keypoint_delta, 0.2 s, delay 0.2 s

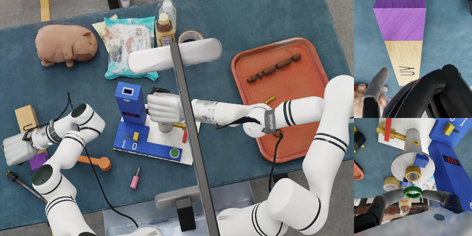R -37 1185 446, -7 87 49, -99 0 -14, 29, tips 2 95 125, -13 121 151, -14 79 83, -30 81 74, -49 81 77. L -473 1330 364, -18 85 49, -93 0 -36, 76, tips 9 78 137, 25 143 148, 27 71 84, 38 79 72, 51 86 60. Camera 1417, 0 95 32, 100 0 0

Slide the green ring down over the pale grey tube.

R500511501470499496528499504t500500500i500500500m500500500r500500500 L500500500494500498506500502t500500500i500500500
